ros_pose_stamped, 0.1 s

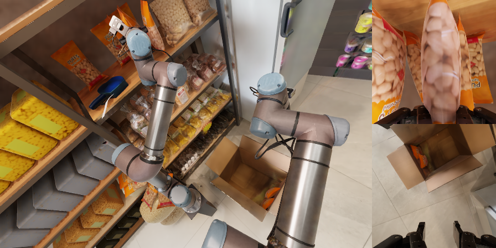R 588 37 1125, 27 -13 -95, 39 92 -1, 44. L 420 729 1545, 29 94 -17, -95 30 7, 29. Camera 158 -98 1805, 18 60 -78, 69 -64 -34
right_pose: {position: {x: 0.5879, y: 0.0369, z: 1.1250}, orientation: {x: 0.195, y: 0.969, z: -0.035, w: 0.146}}
right_gripper: {position: 0.0440}
left_pose: {position: {x: 0.4201, y: 0.7293, z: 1.5454}, orientation: {x: -0.431, y: 0.630, z: 0.402, w: 0.505}}
left_gripper: {position: 0.0294}

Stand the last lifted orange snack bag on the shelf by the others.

right_pose: {position: {x: 0.5877, y: 0.0369, z: 1.1249}, orientation: {x: 0.195, y: 0.969, z: -0.035, w: 0.146}}
right_gripper: {position: 0.0437}
left_pose: {position: {x: 0.4212, y: 0.7292, z: 1.5348}, orientation: {x: -0.425, y: 0.638, z: 0.400, w: 0.502}}
left_gripper: {position: 0.0287}
